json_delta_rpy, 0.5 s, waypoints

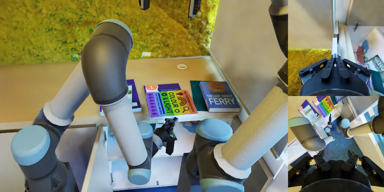R -99 -98 1063, 0 0 -100, -57 -82 0, 85. L 254 -235 432, 73 -68 0, 0 0 -100, 1. Camera -504 -18 1183, 79 -7 -61, -9 -100 0

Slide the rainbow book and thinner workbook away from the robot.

{"right": {"position": {"x": 0.0, "y": 0.0, "z": 0.1}}, "left": {"position": {"x": 23.9, "y": 1.6, "z": -1.3}, "rotation": {"roll": 0.1, "pitch": 0.1, "yaw": 0.3}, "grip": 0.00}}
